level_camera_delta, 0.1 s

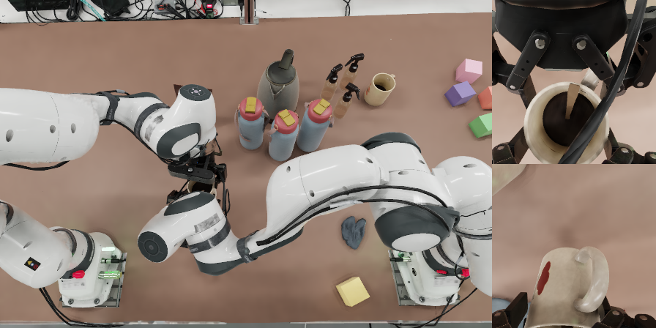R -160 915 256, 12 83 54, -98 0 22, 78. L -153 910 291, -8 95 -30, -98 -1 21, 79. Camera 1036, -2 93 36, 100 2 0

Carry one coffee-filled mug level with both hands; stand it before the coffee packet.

R477490537500484499460 L473488526499484499460
